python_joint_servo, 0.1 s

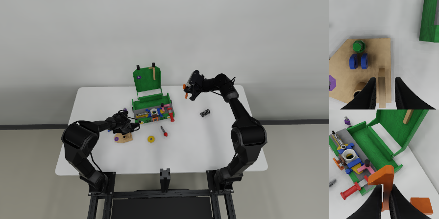R joints 7 99 -83 42 55 -79, 412 -137 269, 37 60 -71, 90 -42 11, 7. L joints -28 100 -44 16 31 -57, 275 193 51, 17 5 -98, 28 -96 0, 18. Camera -126 -9 991, 50 -1 -87, -2 -100 1
right.servo_j([0.122, 1.727, -1.445, 0.737, 0.963, -1.375])
right.gripper.move(0.007)
left.servo_j([-0.489, 1.746, -0.774, 0.279, 0.543, -1.000])
left.gripper.move(0.018)

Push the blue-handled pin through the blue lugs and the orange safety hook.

right.gripper.move(0.000)
left.servo_j([-0.465, 1.666, -0.804, 0.196, 0.666, -0.981])
left.gripper.move(0.017)
